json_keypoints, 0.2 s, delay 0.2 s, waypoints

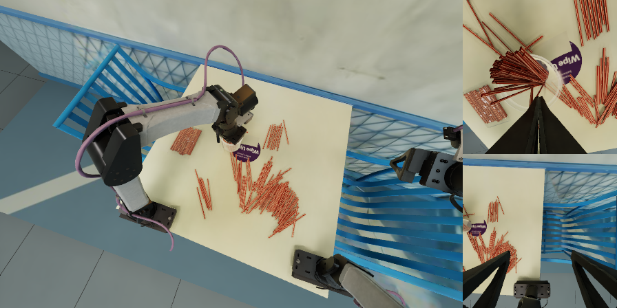R 275 -356 317, 46 -1 -89, 0 -100 1, 90. L 334 102 111, 16 -5 -99, -39 -92 -2, 0. Camera 40 12 699, 36 11 -93, 29 -96 0
{"right": {"points": [219.4, -355.4, 423.8, 274.9, -301.4, 317.0, 274.8, -411.0, 317.8]}, "left": {"points": [314.1, 107.6, 229.2, 330.0, 92.6, 110.8, 337.8, 111.1, 111.2]}}

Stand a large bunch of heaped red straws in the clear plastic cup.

{"right": {"points": [219.4, -355.4, 423.9, 274.8, -301.4, 317.0, 274.8, -411.0, 317.8]}, "left": {"points": [322.9, 140.1, 243.9, 341.8, 122.9, 126.2, 349.3, 141.5, 126.4]}}
